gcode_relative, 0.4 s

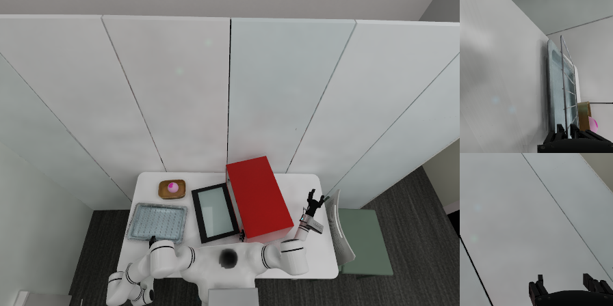R 372 -518 165, 85 -48 21, -32 -80 -51, 62. L 169 409 38, 88 12 -47, 48 -5 88, 9. Camera -148 12 1445, 53 -2 -85, -2 -100 2

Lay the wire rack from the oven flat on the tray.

T2 G91 G1 X0.1 Y-0.4 Z0.4 A0.0 B0.0 C0.0 S0.0
